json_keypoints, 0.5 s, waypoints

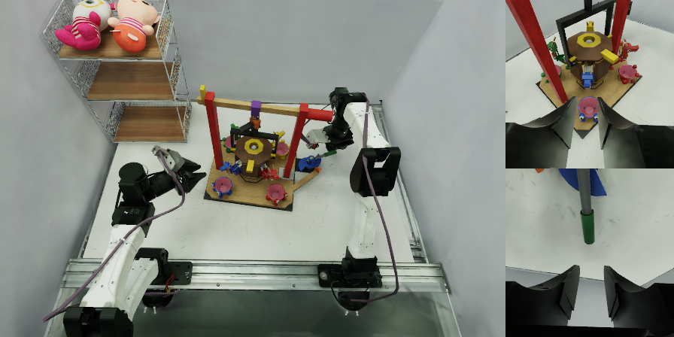R 462 -317 103, 5 -4 -100, 93 36 4, 33. L 253 176 236, 61 -79 -9, -79 -61 0, 29. Camera -160 31 953, 51 -2 -86, 1 -100 3
{"right": {"points": [455.9, -312.0, 223.0, 437.6, -326.2, 102.3, 487.1, -307.4, 104.3]}, "left": {"points": [179.8, 270.1, 246.0, 233.4, 160.5, 235.7, 272.3, 190.5, 235.7]}}

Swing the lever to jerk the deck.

{"right": {"points": [453.7, -306.4, 206.8, 430.5, -316.8, 86.5, 480.3, -296.9, 87.1]}, "left": {"points": [179.5, 269.9, 245.8, 232.8, 160.1, 235.2, 271.9, 190.1, 234.9]}}
